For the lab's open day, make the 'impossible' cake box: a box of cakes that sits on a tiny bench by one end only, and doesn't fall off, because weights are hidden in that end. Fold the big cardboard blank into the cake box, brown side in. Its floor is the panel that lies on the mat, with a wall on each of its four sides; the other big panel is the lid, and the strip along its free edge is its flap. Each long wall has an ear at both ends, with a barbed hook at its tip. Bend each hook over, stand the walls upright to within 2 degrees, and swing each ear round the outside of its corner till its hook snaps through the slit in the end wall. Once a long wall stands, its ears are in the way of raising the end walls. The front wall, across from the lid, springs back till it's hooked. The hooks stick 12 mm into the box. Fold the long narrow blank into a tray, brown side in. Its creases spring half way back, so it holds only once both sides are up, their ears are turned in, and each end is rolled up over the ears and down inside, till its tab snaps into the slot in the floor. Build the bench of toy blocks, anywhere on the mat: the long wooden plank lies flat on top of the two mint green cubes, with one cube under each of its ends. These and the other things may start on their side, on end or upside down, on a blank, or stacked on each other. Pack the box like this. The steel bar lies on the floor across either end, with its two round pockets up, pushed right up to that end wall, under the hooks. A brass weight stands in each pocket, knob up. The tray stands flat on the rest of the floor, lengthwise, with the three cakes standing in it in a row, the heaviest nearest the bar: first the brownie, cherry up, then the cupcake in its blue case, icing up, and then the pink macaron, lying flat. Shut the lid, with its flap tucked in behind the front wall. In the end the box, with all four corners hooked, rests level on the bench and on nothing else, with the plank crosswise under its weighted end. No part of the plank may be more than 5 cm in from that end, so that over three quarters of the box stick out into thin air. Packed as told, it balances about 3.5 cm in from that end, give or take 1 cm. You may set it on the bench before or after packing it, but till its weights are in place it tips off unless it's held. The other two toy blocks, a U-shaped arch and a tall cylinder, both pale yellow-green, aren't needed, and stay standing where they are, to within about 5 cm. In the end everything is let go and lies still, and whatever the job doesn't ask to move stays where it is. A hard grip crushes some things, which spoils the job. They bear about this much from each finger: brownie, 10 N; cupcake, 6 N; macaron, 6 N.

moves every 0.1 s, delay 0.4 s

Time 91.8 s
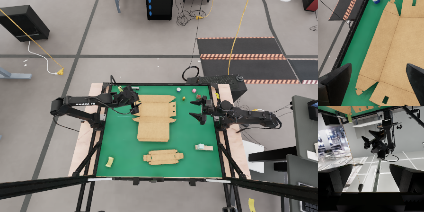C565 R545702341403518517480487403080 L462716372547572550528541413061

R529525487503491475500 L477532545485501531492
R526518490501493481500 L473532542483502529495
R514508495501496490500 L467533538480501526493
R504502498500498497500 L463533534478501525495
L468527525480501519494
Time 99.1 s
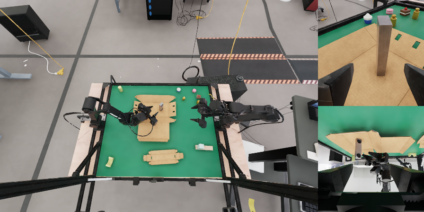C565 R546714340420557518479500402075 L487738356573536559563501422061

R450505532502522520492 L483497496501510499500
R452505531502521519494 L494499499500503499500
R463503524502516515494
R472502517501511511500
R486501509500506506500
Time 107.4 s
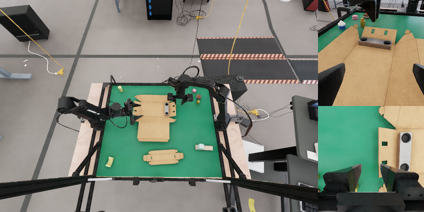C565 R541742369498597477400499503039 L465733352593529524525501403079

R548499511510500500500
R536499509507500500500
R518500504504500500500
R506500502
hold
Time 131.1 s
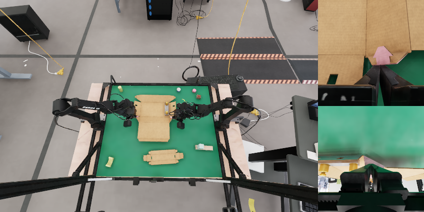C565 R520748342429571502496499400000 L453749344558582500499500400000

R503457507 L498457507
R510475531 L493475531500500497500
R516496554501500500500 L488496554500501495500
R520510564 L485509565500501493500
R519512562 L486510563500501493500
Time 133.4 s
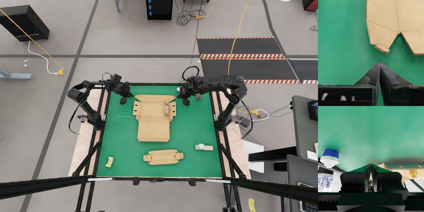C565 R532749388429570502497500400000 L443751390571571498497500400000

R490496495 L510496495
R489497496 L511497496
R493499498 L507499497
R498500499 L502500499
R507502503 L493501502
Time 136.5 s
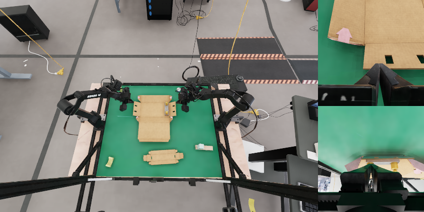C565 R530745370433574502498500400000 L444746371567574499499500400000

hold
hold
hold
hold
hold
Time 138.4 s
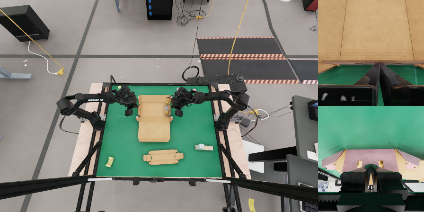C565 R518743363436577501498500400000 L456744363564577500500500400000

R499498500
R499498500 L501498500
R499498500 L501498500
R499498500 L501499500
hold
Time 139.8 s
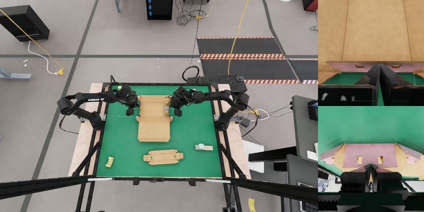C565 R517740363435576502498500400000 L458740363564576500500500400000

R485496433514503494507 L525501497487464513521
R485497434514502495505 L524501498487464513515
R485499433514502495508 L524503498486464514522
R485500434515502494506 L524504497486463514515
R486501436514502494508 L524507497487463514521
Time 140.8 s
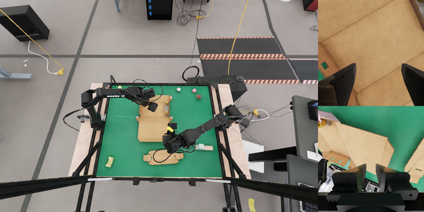C565 R505733303448577537498542409020 L477735361520597513588488455056

L505524499498494503500
L502526499
L500527500
L499526501
L499520501
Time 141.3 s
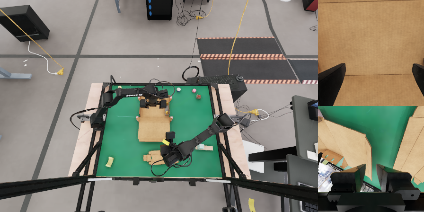C565 R503738295450576542498548412022 L486744360500600501600500500078

L499515500
L499512500
L499512500
L498508500
L498503500
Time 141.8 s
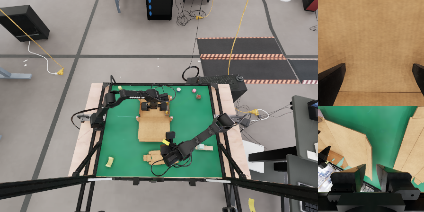C565 R503738295450576543498548412022 L487754360500600501600500501078

L498503500
L498503500
L498503500
L498503500
L498503500
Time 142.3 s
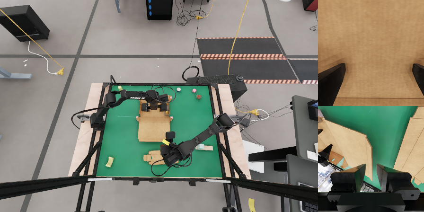C565 R503738296450576543498548412022 L487756360501600501600499500078

L498503500
R499506503 L498503500
R499513507 L498503500
R499517509 L498503500
R499517508 L498503500
R499510505496500500488 L498503500
R500503503493500500488 L498503500
R500498502487500501489 L498503500
R500498503483499501495 L498503500
R500498505475499500491 L498503500
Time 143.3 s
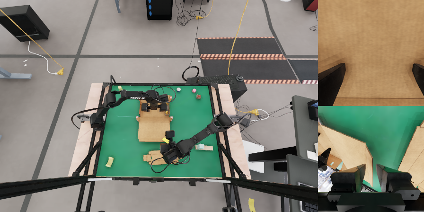C565 R503745299451576542498547412019 L487756360501600501600499500078

R500497506468499500492 L498503500
R500499506465499500500 L498503500
R500500502464498500500 L498503500
R500500502468499501500 L498503500
R501500502472499501500 L498503500
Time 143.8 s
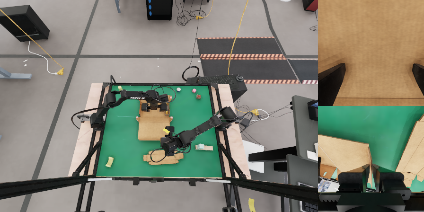C565 R503743302450586512498513401003 L487756360501600501600499500078

R501499499484499500521 L498503500
R500499498495499500521 L498503500
R500499498500500500515 L498503500
L498503500
L498503500
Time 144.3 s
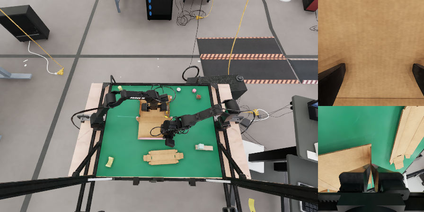C565 R503744304449581472498466406004 L487756360501600501600499500078

L498503500
L498503500
L498503500
L498503500
L498503500
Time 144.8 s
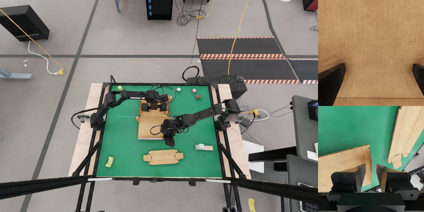C565 R503743303449580470498464407021 L487756360501600501600499500078

L498503500
L498503500
L498503500
L498503500
L498503500
L498503500
L498503500
R500488500 L498503500
R500474500 L498503500
R504468506502502502500 L498503500
R509469511505505505500 L498503500
R519492527512512511492 L498503500
R527515540517517515492 L498503500
R531531546519519517489 L498503500
R530532546519520518494 L498503500
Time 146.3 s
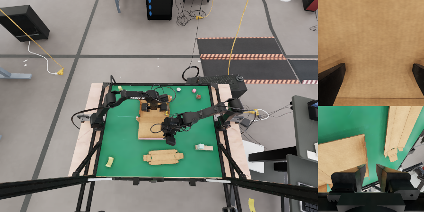C565 R504734304447580472497465406021 L487756360501600501600499500078

R529535542518518517494 L498503500
R528535539516517515500 L498503500
R515528524510510509495 L498503500
R502520510505505504500 L498503500
R487509502 L498503500
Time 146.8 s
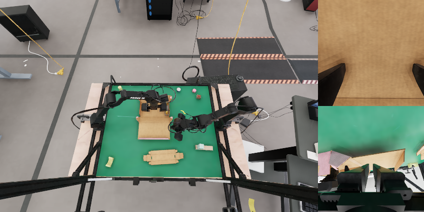C565 R520745326423562518472493404005 L487756360501600501600499500078

R481503501 L498503500
R477499501 L498503500
R478499500 L498503500
R486492503 L498503500
R494486507 L498503500
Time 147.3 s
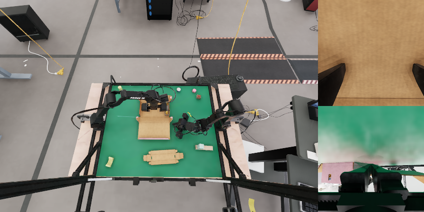C565 R521753332421553531463499407000 L487756360501600501600499500078

R498484511 L498503500
R498482514 L498503500
R498483517 L498503500
R498484519 L498503500
R498488519 L498503500
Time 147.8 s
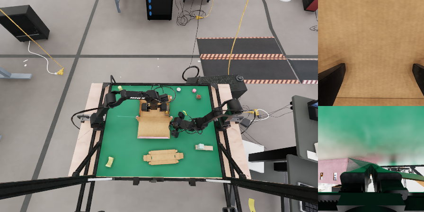C565 R514750334421554530464500407000 L487756360501600501600499501078

R498490519 L498503499
R498494515501500501500 L498504499
R499496511 L498504499
R499497506 L499503499
R499498502 L498503499
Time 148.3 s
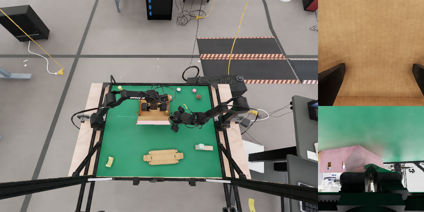C565 R514744343421554530464499407000 L487756360501600501600499501078

R499498501 L498503499
R499498501 L498503499
R499498501 L498503499
R499498501 L498503499
L498503499
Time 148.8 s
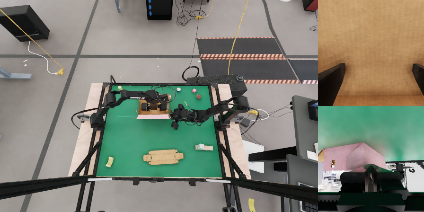C565 R514743346421554530464499407000 L487756361501600502600499501078

L498503499
R512497496 L498503499
R524495492 L498503499
R535496492496504497514 L498503499
R539496494492508494507 L498503499
R532496503485517490509 L498491499
R525498511479524485500 L498479499
R520497514476528484512 L493462498
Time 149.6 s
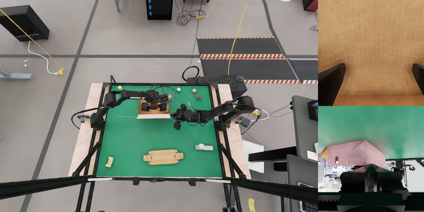C565 R521739344421552531462498407002 L487756361501600502600499501078

R519497513477528484509 L487452497
R515498513477527484513 L467460493500501500483
R512499513476527483509 L451472489500501501483
R505499511476528483512 L442488487500500501475
R500500510476528483507 L442497487500500500483
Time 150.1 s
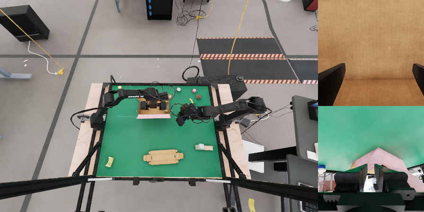C565 R533737349450579536427483434018 L485743359501600501600499500078

R495500509476528484511 L456505491500500500485
R493500508476528484508 L472508494500500500493
R478502499484518489506 L487506497
R464504490491509494500 L495502500
R462504486497502498500
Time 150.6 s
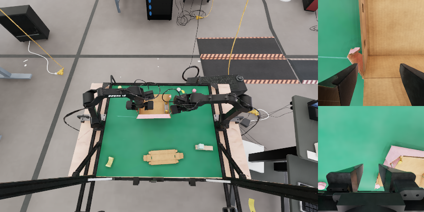C565 R535735355484597517403488478033 L461736354500600500600500500047

R468504486
R484503492
R495502497
R502502500
R502503499
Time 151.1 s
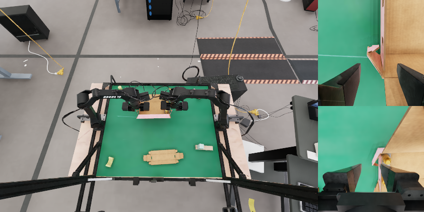C565 R519736352498600500400498502040 L456738353500600500600500500042

R501503498
R501502498
hold
hold
hold
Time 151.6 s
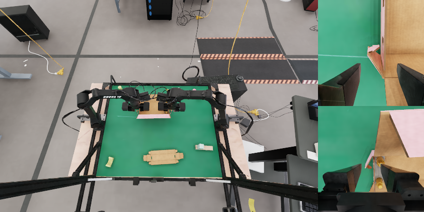C565 R518737352498600500400498502040 L456738353500600500600500500042

R512500505 L504493501
R523499510 L507486502
R535499515500499500489 L529487507500499500515
R541498517500497500490 L546493512500499500515
R532499508509487505486 L557502515500499499523
R518500498518478512492 L558509516500499500515
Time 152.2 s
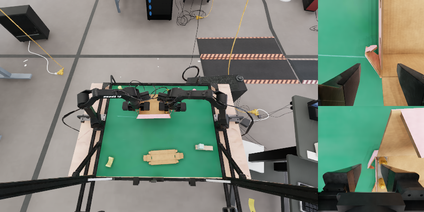C565 R521737353499600500400499502040 L457736353500600500600500500042

R509502491522474515488 L548516513501499500517
R506502490521474515492 L536519510500499500510
R501502488521474515490 L521521505500499500505
R498503487522474515493 L512522503
R493503486522474515494 L505524501
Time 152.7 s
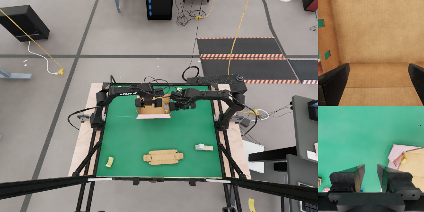C565 R535736356484597516404488475021 L483737360500600501600500501073

R489504484521474515500 L502527500
R485505483521474515500 L500524500
R484505482522474515500 L500519500
R481504485521475515491 L500514500
R480505487520475515491 L500512500
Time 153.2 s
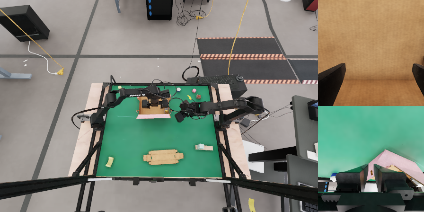C565 R533738349448579534430484430009 L489749362500600501600500502078

R476506495512486508500 L501511500
R472506500504495503500 L501511500
R471506506 L500506500
R473507506 L499504500
R484504503 L499504500
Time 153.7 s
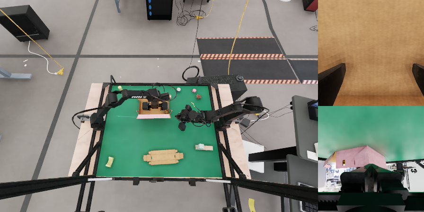C565 R525740343421553529465498406000 L488756362500600501600500502078

R494501501 L499505499
L499505499
L499504500
L499504500
L499504500
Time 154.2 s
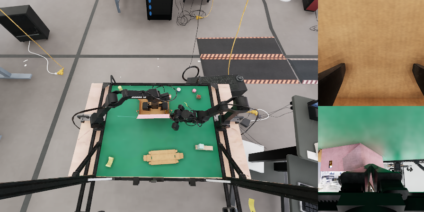C565 R514743344420552528466499406000 L489756362500600501600500502078

L499504499
L499504499
L499505500
R500498507 L499504500
R500496513 L499504499
R499496513 L499504499
R499497510 L499504500
R499497507 L499504500
R499498503 L499505500
R499499501 L499505499
R499498501 L499504499
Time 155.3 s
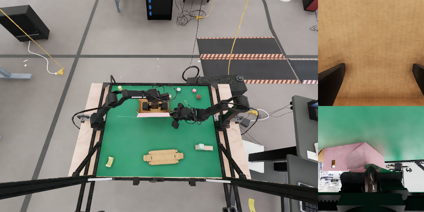C565 R514743348420553527467499406000 L489756362500600501600500502078

L499504500
L499504500
L500504499
L500504499
L499504500
R512497496 L499504500
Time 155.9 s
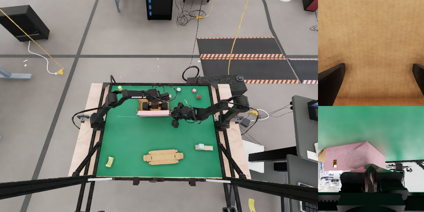C565 R514743349420553527467499406000 L489756362500600501600500502078

R525496493 L499502500
R535495492497504497514 L499502499
R539497493493508494507 L499502499
R532496503485517489509 L499489500
R524498511479524485500 L499477500
R519496514477528483512 L492461498
R519497514477528483509 L485452496
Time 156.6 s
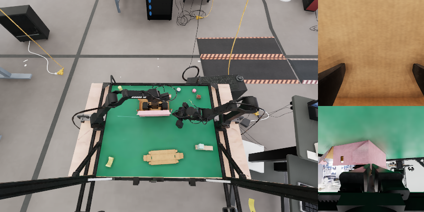C565 R523739347421554530463497407005 L489756362500600501600500502078

R515497513477528483513 L465461492500500500483
R511499512476527483509 L448474488500500500483
R504500511476528484512 L440490485500500501475
R500500510477528484507 L439498486500500500484
R496500508477527483511 L454505489500500500486
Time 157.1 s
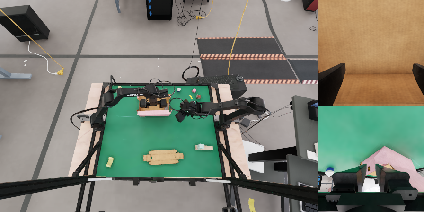C565 R534736353453582534425484436020 L484741361500600501600500502075

R493500507476527483508 L471509493500500500493
R477501497484518489506 L487506497
R463503489491510494500 L496502499
R462504485497503498500
R469504486
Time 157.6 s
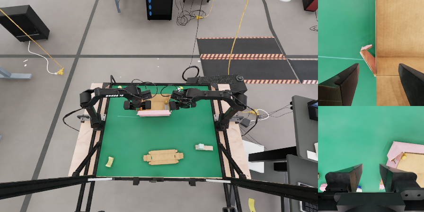C565 R533735360494600507401494490039 L457737354499600501600501502043

R484504491
R495503496
R502502499
R501501499
R501502499
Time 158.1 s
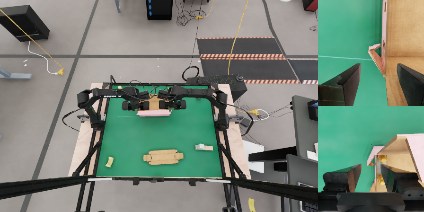C565 R518737355498600500400498500040 L456738354499600501600501502042

R501502499
R501501499
R501500499
hold
hold
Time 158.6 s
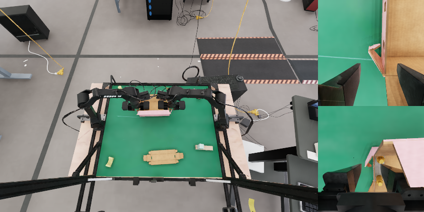C565 R518737355499600500400499500040 L456738354499600501600501502042

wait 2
R500508501 L500508500
R500516501500499500500 L501516500
R499516501 L501517500500499500500
R498512501 L501513500
R497506501500499500490 L503507500500499500489
R496503501500499500490 L504503500500500501489
R495500501500500500486 L504500501500500500485
R496500500500500500491 L504500500500500500491
R497500500500500500489 L503501501500500500489
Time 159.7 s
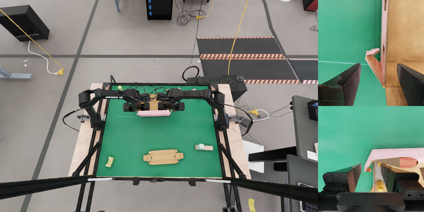C565 R517743355499600500400499499039 L457743354500600501600500503040

R498500501500500500492 L502501501500500500493
R499500500500500500490 L500501501500500500490
R499500501500500500493 L500500500500500500493
R499499500500500500492 L500500500500500500492
R500499500500500500494 L501500500500500500495
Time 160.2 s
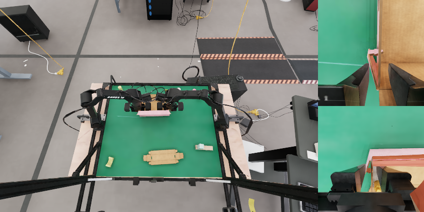C565 R516743356499600500400499498019 L458744354499600501600501503019

R500500501500500500489 L501500500500500500490
R500500500500500500492 L500500500500500500493
hold
hold
hold
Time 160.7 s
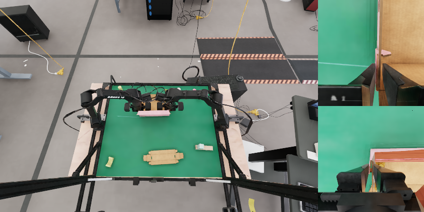C565 R516743356500600500400500498006 L458744355499600501600501503006

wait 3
R500500500500500500514 L499500500500500500514
R501500500500500500507 L499500500500500500507
R502500500500500500515 L498500500500500500515
R502500500500500500509 L497500500500500500509
R502490500500500500507 L497489500500500500507
R501481500 L498478500
